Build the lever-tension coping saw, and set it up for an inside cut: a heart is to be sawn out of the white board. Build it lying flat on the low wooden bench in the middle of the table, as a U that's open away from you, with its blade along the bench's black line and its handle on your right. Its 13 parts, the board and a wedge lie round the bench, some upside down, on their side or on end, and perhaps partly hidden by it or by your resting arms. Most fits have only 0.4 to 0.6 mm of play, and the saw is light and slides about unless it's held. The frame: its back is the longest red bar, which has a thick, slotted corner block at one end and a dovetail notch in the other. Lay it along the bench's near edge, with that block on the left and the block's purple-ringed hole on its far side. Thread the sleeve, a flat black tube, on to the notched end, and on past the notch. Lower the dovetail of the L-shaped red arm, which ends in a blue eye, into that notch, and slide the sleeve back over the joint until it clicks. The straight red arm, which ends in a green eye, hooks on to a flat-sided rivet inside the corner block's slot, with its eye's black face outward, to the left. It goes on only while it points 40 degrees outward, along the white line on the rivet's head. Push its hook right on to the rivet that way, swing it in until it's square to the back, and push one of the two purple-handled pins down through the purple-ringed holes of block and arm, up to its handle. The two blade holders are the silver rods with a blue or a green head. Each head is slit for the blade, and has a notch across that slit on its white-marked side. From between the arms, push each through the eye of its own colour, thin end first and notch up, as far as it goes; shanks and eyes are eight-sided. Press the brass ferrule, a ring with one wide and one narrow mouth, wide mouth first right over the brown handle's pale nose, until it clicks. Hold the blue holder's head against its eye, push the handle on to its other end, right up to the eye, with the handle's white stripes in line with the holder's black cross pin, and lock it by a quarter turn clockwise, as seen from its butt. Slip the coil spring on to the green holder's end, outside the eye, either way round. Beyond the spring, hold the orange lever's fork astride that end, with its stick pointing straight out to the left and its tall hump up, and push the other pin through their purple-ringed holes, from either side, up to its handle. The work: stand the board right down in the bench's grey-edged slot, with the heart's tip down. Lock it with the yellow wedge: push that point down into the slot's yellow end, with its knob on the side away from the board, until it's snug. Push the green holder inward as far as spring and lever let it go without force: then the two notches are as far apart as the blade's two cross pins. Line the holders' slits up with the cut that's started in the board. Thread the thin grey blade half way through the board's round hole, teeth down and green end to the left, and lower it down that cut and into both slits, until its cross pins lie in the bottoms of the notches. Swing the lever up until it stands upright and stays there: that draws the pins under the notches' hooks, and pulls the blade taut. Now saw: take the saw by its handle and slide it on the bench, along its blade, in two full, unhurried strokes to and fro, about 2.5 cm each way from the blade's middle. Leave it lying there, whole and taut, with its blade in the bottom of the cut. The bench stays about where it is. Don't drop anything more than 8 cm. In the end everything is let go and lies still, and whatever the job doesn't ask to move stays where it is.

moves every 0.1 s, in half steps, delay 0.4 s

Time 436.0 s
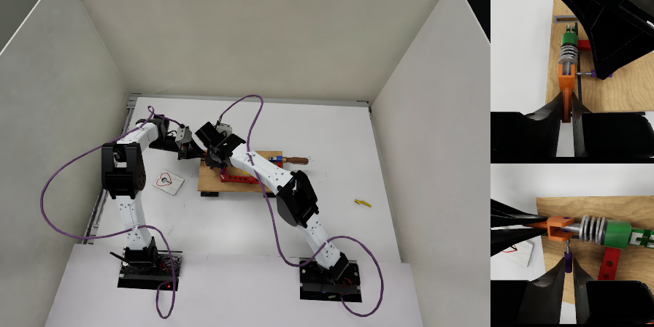C562 R467722368473585544595532497009 L461722378597526497496502400010

R500504504
R500502504
R498506502
R498508502
R498508502
R498508502
R498508504
R498506506
R498506506
R498506506
R498504506
R500500504
hold
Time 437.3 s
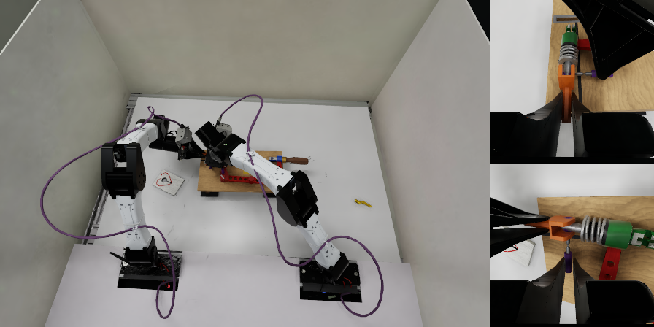C562 R467721368472585544595532497009 L461722378597526497496502400010

hold
R500498496
R500498496
R500498496
R500498496
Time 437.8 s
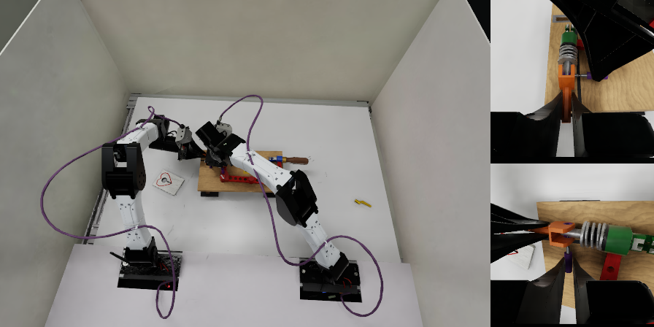C562 R467722370472585545594533497009 L461722378597526497496501400010

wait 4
R500496500
R500496502
R500496504
R500498506
R501498508
R499498508
R499498512
R499498514
R499498514
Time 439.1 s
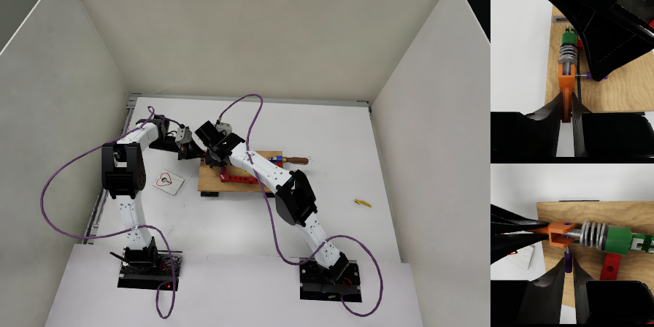C562 R467722370473586544595532496009 L461722378597525497496501400010

R499498514
R499496512
R499498512
R499498512
R499496512
